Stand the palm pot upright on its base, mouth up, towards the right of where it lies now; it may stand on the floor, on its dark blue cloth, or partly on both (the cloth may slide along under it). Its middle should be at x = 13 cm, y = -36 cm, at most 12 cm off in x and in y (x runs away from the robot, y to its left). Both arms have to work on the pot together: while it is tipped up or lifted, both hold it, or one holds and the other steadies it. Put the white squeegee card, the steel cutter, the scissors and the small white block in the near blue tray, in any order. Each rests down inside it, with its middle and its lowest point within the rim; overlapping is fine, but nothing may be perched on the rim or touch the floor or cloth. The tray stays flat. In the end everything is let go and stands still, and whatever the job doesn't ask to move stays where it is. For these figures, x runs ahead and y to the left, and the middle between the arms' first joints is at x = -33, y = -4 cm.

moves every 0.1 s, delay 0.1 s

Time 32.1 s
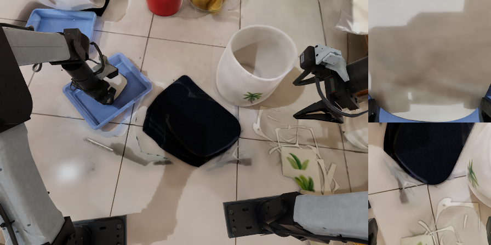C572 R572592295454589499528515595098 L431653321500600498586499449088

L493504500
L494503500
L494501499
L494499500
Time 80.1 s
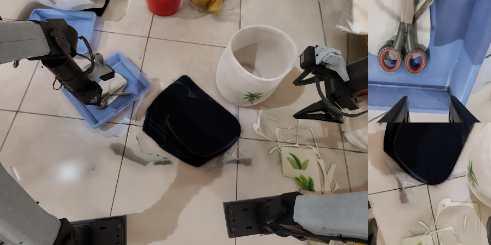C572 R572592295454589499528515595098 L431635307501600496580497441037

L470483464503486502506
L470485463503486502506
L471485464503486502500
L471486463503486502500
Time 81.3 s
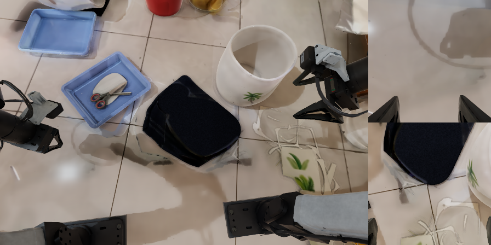C572 R572592295454589499528515595098 L409631271502600497597497477055

L475491460502490503500
L475492460502490503505
L476492460502491503505
L476492459501491503505
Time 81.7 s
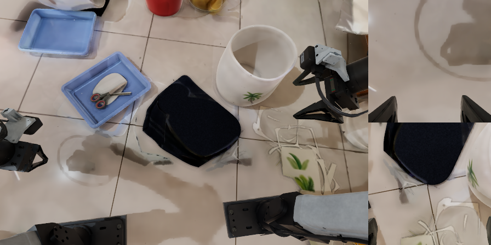C572 R572592295454589499528515595098 L401630259503600498599497489059

L477492459501491503500
L477492459501491503505
L479493458501491503500
L479493458500491502500
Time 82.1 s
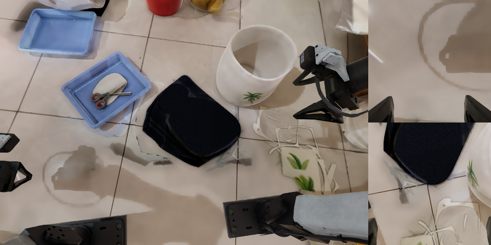C572 R572592295454589499528515595098 L393629247502600499600498501065

L480493458500492502500
L480493458500492502505
L478493459500492503505
L476492460500491503505
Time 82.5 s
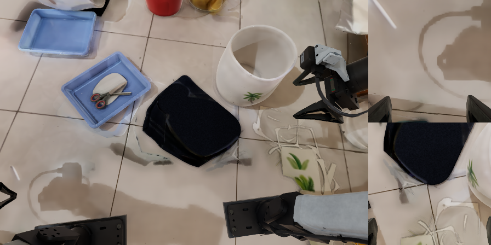C572 R572592295454589499528515595098 L387629234502600500599498513070

L474492460500491503500
L475494461499491502500
L477495461499492502500
L479495464499493502505
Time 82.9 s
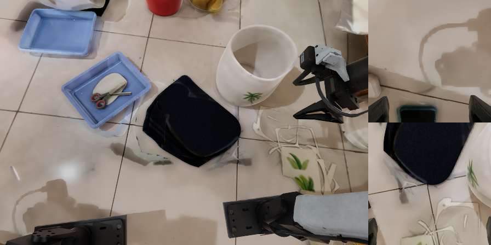C572 R572592295454589499528515595098 L380629222502600500597498524072

L481495467499493502505
L487495477499495502500
L489495479499496501500
L490495480499496501500
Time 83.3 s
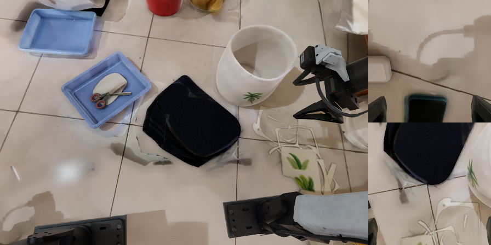C572 R572592295454589499528515595098 L375629215502600501596498529076

L489495480499495502500
L491496482499496502500
L492496484499496502500
L492496484499496501500
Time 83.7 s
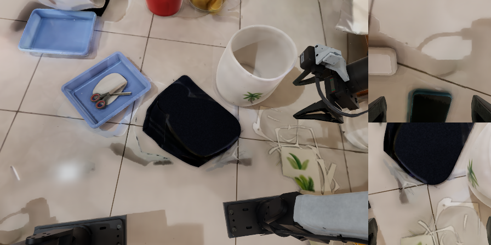C572 R572592295454589499528515595098 L373629211502600501594498533076

L492496485499496501500
L494495488499497502500
L496496488499497502500
L495497487499497502500
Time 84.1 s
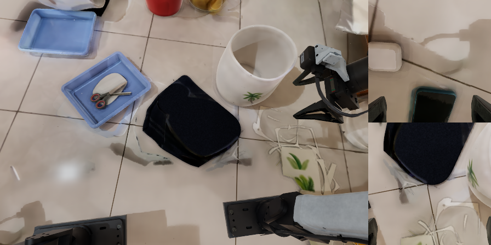C572 R572592295454589499528515595098 L372630209502600501594498535076

L496498488499497501500
L496497490
L496495492
L496494492499498502500
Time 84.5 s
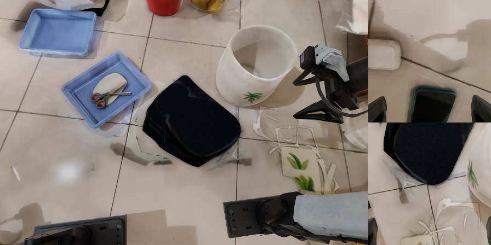C572 R572592295454589499528515595098 L372631208503600501593497535076

L496494492499498502500
L496494492499498502500
L497495493
L498496496
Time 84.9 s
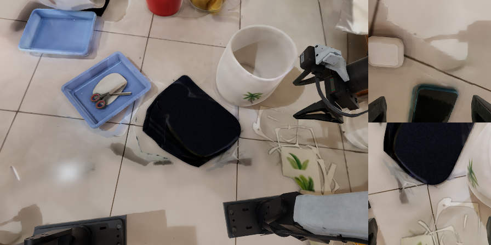C572 R572592295454589499528515595098 L371630207502600501593498537076

L498496497
L498496498
L498497498
L499497499
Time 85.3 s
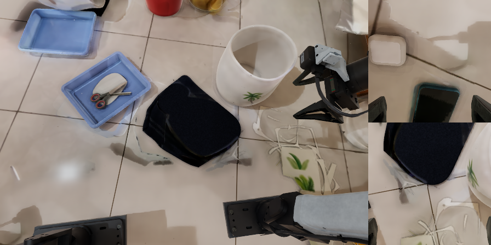C572 R572592295454589499528515595098 L371630206501600501593498537076

L499497499
L499497499
L499498499
hold
hold
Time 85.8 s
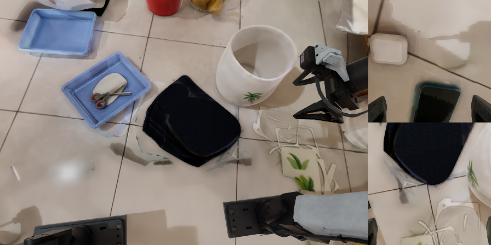C572 R572592295454589499528515595098 L370629206501600500593499537076

hold
L498500500501496503500
L496501500503492505500
L495503501506485507500
L498507503509480508500
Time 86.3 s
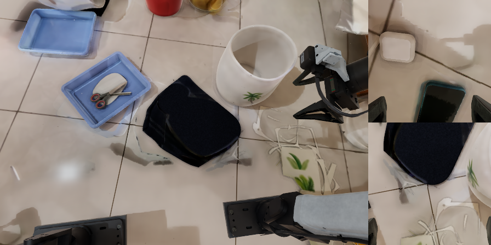C572 R572592295454589499528515595098 L366628204492600501590507544076

L502510506511478507500
L503510508512477507500
L502509509513476507500
L502509508514475507500
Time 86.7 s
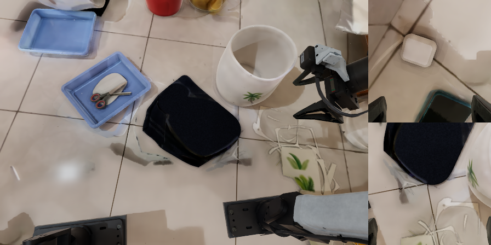C572 R572592295454589499528515595098 L363629204479598504579514560076

L502510508514475507500
L503511508514476507500
L503511509514476507500
L504510508515476507500
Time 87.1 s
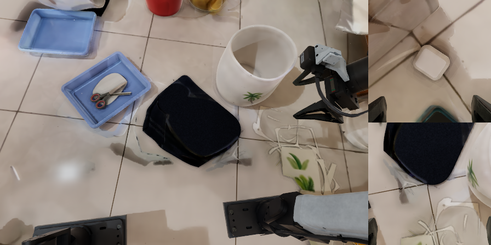C572 R572592295454589499528515595098 L359630204464593507560518578076

L504510508515475507500
L504511507515475506500
L504512507515475506500
L503513507515476506500
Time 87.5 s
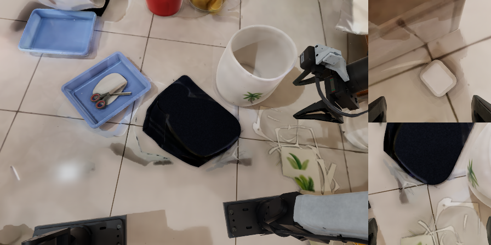C572 R572592295454589499528515595098 L355630204449586506538516591076

L504516507515476506500
L505519507515476505500
L509531508514477503500
L511543507514479500500
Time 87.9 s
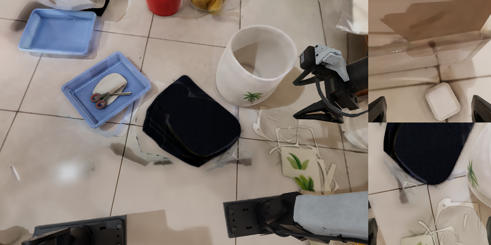C572 R572592295454589499528515595098 L349628202434575501513510599076

L517553509511485495500
L520554508508491493500
L520543509505496492500
L519538509503498492500
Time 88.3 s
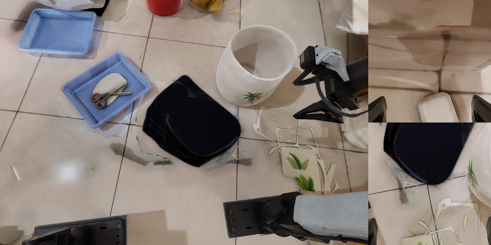C572 R572592295454589499528515595098 L349640202433574499501503600076

L516534508502499494500
L516534509502500494500
L517532509502500493500
L515528509502500494500
